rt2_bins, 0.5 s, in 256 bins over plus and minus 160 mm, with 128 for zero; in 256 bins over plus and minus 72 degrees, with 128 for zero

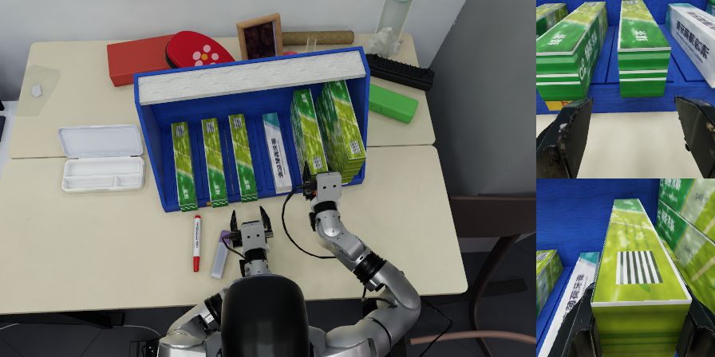R 409 -126 152, 99 11 -9, 11 -99 -2, 36. L 331 29 61, 98 15 -16, 15 -99 -2, 59. Camera -12 6 1035, 40 -3 -91, -3 -100 1

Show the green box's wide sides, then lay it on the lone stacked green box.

0 128 128 128 128 128 128 184 128 128 129 128 128 128 69
